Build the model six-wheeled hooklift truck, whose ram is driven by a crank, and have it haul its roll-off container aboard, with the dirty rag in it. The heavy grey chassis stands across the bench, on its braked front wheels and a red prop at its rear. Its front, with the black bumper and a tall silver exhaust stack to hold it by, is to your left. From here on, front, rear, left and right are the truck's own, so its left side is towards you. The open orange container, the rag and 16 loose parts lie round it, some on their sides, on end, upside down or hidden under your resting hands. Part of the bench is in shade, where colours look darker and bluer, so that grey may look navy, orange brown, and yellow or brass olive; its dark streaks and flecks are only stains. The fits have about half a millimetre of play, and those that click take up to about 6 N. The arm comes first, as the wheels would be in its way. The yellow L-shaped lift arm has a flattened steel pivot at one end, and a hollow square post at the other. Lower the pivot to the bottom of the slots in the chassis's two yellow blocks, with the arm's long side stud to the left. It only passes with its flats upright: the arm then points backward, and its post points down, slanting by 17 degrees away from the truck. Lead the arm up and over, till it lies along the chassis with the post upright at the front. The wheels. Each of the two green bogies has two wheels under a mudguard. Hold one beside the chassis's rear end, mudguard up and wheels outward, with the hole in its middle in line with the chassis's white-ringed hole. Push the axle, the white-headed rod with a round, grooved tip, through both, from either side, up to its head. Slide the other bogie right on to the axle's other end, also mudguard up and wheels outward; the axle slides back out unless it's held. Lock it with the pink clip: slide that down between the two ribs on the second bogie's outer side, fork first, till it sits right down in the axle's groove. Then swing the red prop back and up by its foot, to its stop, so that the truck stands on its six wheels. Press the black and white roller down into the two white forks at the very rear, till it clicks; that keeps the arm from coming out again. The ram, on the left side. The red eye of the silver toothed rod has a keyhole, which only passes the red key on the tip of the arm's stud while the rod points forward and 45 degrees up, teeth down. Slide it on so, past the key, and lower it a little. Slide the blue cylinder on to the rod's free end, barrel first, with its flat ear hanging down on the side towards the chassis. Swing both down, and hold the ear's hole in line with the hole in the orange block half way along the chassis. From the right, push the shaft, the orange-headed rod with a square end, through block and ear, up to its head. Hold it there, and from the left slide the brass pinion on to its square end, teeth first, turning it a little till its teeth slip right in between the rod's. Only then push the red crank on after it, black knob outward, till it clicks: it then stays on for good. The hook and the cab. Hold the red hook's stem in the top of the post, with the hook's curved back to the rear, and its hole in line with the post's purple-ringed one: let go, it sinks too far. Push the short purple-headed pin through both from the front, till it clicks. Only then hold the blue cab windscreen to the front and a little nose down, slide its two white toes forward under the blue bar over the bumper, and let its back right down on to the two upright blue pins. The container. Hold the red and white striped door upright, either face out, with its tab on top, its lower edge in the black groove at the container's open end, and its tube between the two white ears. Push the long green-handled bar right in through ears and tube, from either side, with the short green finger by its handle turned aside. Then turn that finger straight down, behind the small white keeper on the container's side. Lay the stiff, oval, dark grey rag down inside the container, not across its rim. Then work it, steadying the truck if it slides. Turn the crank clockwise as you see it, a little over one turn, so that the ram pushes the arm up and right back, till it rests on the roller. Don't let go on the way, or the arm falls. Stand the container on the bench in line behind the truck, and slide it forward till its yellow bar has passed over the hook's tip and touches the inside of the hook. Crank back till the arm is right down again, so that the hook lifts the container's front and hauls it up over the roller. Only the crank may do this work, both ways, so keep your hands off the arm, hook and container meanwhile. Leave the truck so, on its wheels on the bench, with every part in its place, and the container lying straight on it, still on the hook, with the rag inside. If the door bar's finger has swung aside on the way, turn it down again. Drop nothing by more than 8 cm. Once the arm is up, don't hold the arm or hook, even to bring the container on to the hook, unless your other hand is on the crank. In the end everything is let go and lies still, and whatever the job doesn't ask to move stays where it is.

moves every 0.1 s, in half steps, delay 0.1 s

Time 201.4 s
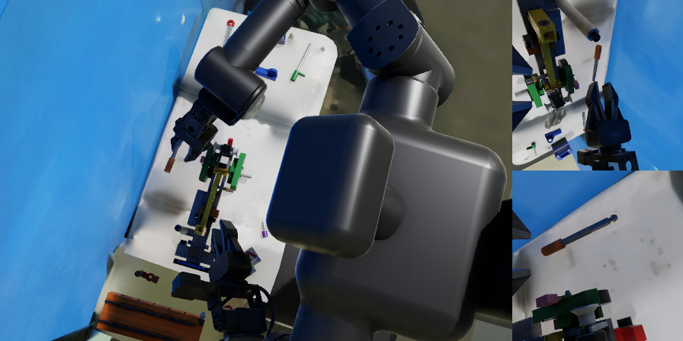C579 R451767313467591475583516447029e525685375 L481746268481550584553433552027e516688145

R466536502524466480500
R475530503520474486500
R486524504516482491500
R492516502510488493500
R495506503505494496500
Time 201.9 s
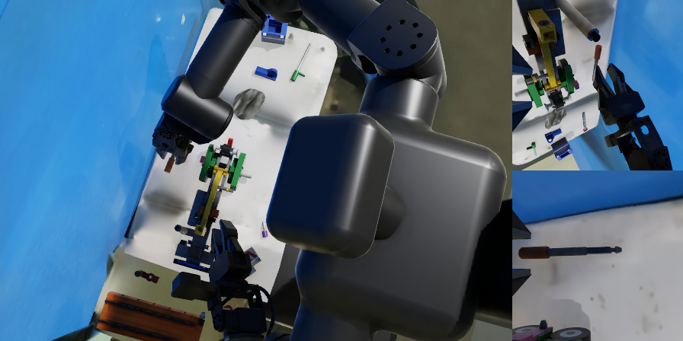C579 R448773313481597483593512465029e510681368 L481746268481550584553433552027e516688145

R495500503
R497498503
hold
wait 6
R497512497
R493522494501500502500
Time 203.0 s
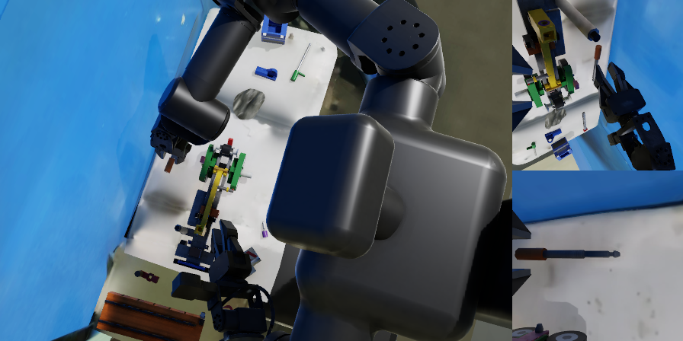C579 R446774313482597484593512466029e508681366 L481746268481550584553433552027e516688145

R493530494
R498522496
R498522496
R496526495
R500522496
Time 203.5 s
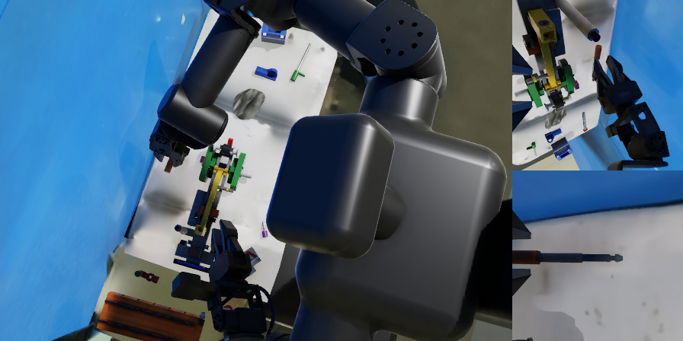C579 R445780312481597484593513467029e507683364 L481746268481550584553433552027e516688145

R501516497
R498516496
R499514498
R499510498
R499506498500500500471
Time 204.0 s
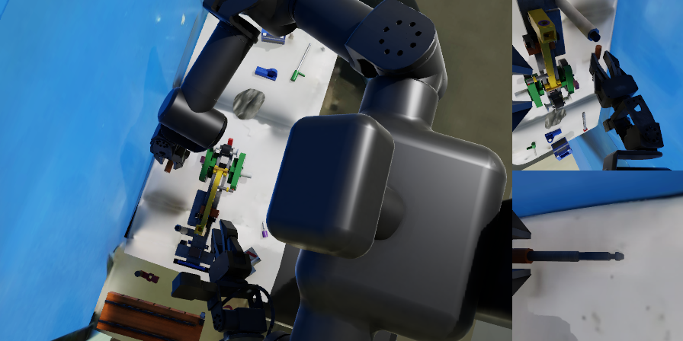C579 R445782311481597484593512466023e507685362 L481746268481550584553433552027e516688145

R501504497500500500471
R502504499500500500483
R502504499500500500486
R502504499500500500486
R502504499500500500486
